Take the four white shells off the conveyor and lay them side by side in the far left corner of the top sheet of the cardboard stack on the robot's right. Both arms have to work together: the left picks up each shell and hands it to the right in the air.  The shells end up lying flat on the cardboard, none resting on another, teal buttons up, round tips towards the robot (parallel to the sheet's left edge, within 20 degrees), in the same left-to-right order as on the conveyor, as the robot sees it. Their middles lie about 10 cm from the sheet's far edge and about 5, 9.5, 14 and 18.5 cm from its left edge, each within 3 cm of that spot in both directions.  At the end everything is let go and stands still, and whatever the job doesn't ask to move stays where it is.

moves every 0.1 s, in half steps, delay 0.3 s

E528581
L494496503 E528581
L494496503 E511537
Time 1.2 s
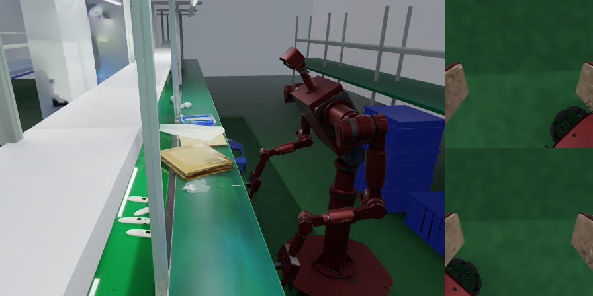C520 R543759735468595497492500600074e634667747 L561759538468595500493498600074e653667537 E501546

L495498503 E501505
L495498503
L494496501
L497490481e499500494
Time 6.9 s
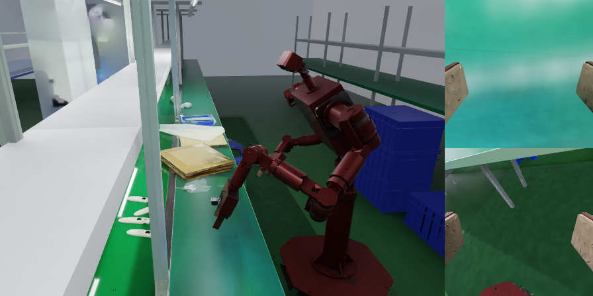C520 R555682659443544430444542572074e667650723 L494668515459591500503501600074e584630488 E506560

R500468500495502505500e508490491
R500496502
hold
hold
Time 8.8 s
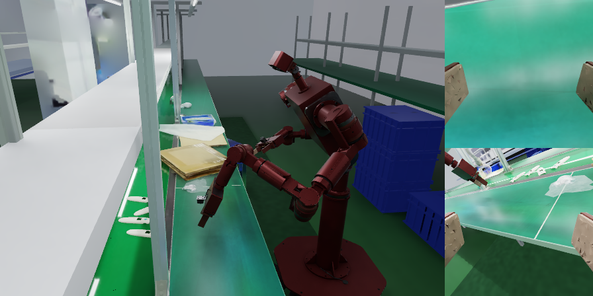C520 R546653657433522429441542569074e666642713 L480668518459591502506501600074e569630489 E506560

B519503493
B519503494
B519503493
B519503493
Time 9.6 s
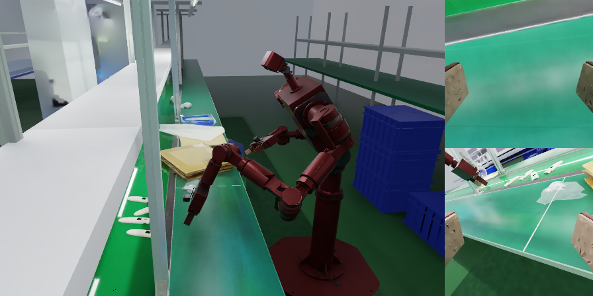C520 R536653658431522431443542570074e658642711 L467668522459591503508501600074e555630489 E506560

B518503493
B518504494
B519504494
B519504493
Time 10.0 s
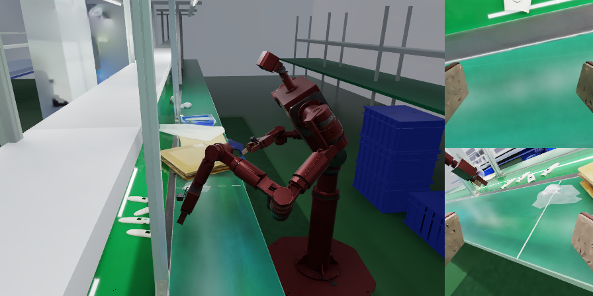C520 R532653659430522432444542571074e654642711 L461668523459591503510501600074e549630490 E506560

B519503493
B519503493
B519503493
B519503493
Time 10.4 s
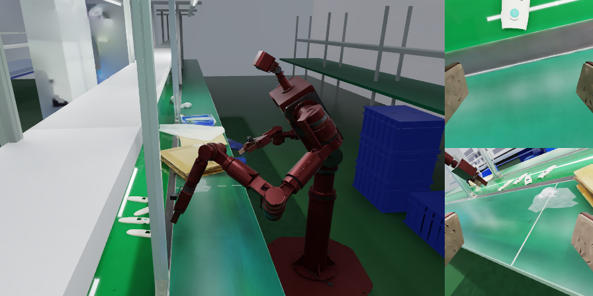C520 R527653659430522433445542572074e650642710 L455668525459591504511501599074e542630490 E506560

B519503493
B519503493
B519503493
B519503493
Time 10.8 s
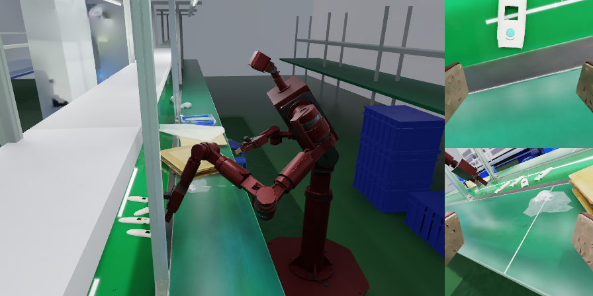C520 R523653660429522434446542573074e647642709 L448668527459591504512501599074e535630491 E506560

B519503494
B519503493
B519503493
B519503493
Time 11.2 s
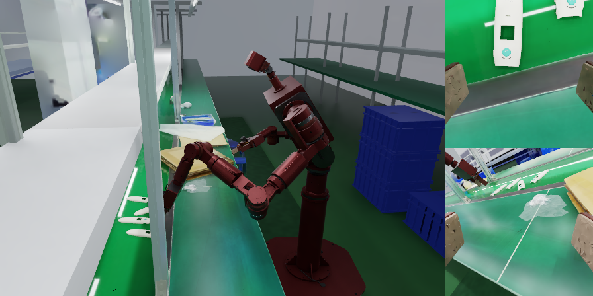C520 R518653661428522435447542573074e643642708 L442668529459591505514501599074e528630492 E506560

B519503493
B519503494
B519503494
B519503493
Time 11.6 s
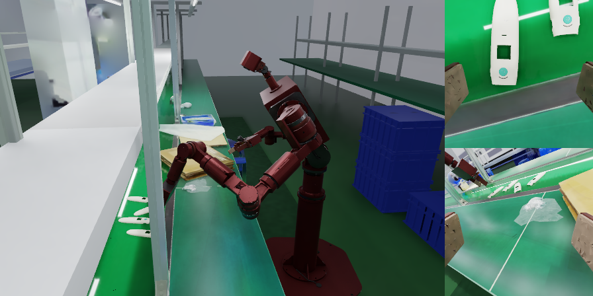C520 R514653662427522436448542574074e639642707 L435668531459591506515501599074e521630492 E506560

B518503493
B513503495
B509502497
hold
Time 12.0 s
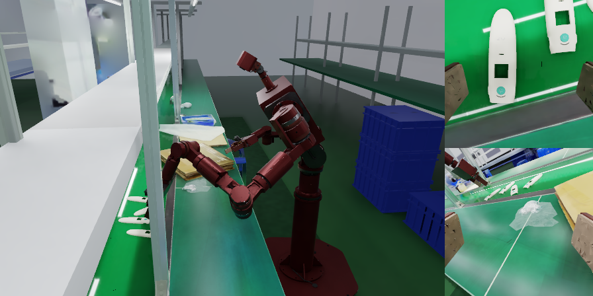C520 R509653663426522436449542575074e635642707 L429668533459591506516501599074e515630493 E506560

hold
hold
hold
hold
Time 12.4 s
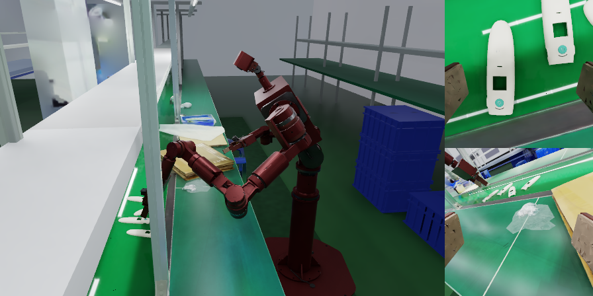C520 R507653663426522437449542575074e633642706 L426668534459591506517501599074e512631494 E506560

L502526484e518512492
L507576456e546532483
L513586448500502500500e552534481
L511546472e530516489
L502510494
hold
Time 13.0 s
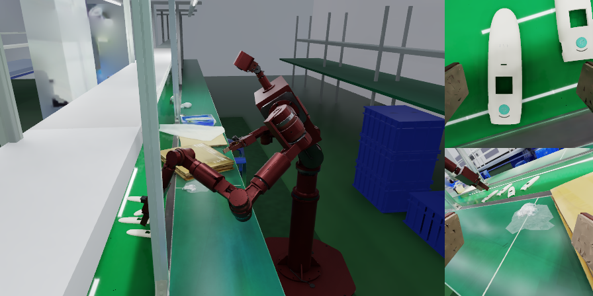C520 R507653664425522437449542575074e633642706 L426678530459591507519501598074e515634493 E506560

hold
hold
hold
L500510496500498500483
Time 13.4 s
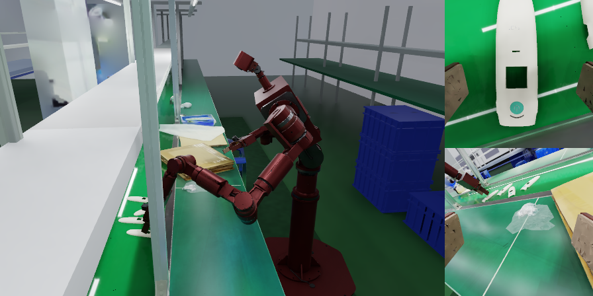C520 R507653664425522437449542575074e633642706 L427681527459591507519501598074e518635491 E506560

L500520494500498500483
L500524496502500500494
L500524496
L500522498
L500518500
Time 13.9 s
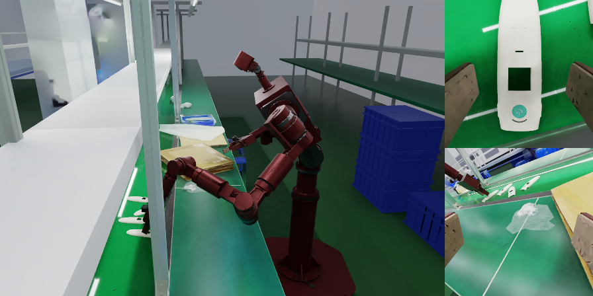C520 R507653664425522437449542575074e633642706 L427683526459591507518500598059e519636491 E506560

L500514500
L500508500
L500504500500500500460
L500502500500500500460
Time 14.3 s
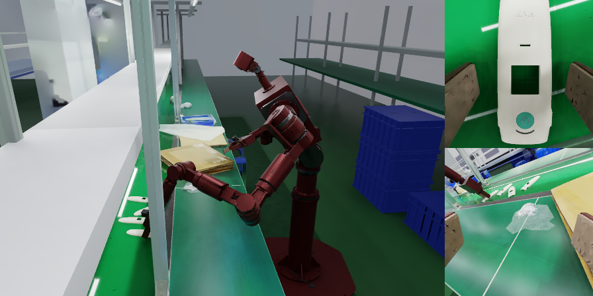C520 R507653664425522437449542575074e633642706 L427687525459591508517500598058e521637491 E506560

L500500500498500500463
L500500500498500500463
L500500500500500500463
L502496500
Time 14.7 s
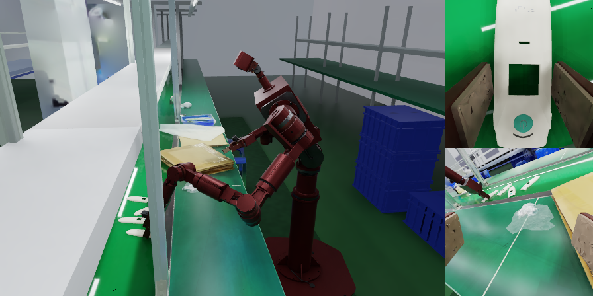C520 R507653664425522437449542575074e633642706 L427688525458591507517500598038e521637491 E506560

L500492500
L500484500
L500476500
L500474500
L500474500
